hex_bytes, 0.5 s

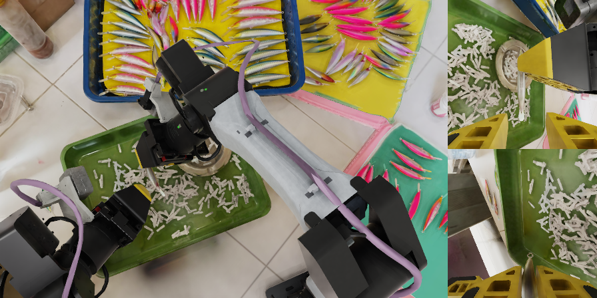R -125 642 133, -66 69 -30, 65 72 23, 11. L -138 613 70, 40 59 70, 61 -74 28, 30. Camera 768, 0 97 23, 100 0 0

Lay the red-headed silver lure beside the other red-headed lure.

7FE8088087F0805808FFF8037FF7FF800800801B26
